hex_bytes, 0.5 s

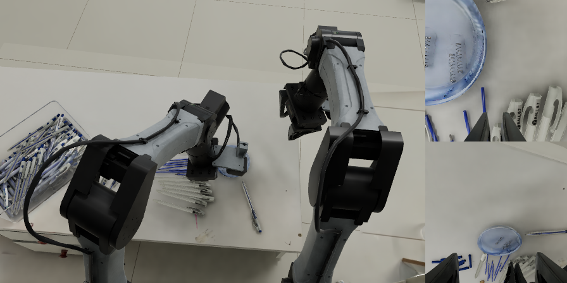R 175 699 410, -22 97 -5, 20 -1 -98, 60. L -11 803 331, 15 99 -6, -7 -5 -100, 12. Camera 839, 0 89 46, 100 0 0

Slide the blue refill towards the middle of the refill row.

800800800800800800636802801802800800800E43
